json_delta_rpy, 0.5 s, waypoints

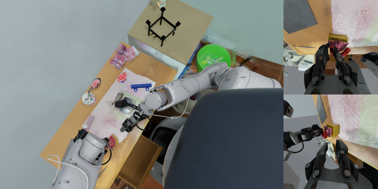R 316 25 183, 38 76 -53, -24 -48 -85, 25. L 366 139 176, 0 4 -100, -15 -99 -4, 11. Camera 228 -7 972, 10 -22 -97, -90 -43 0

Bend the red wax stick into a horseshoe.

{"right": {"position": {"x": 0.0, "y": -0.1, "z": -0.2}, "grip": 0.22}, "left": {"position": {"x": -1.4, "y": 2.0, "z": -5.7}, "rotation": {"roll": -0.1, "pitch": 0.0, "yaw": 1.8}, "grip": 0.00}}
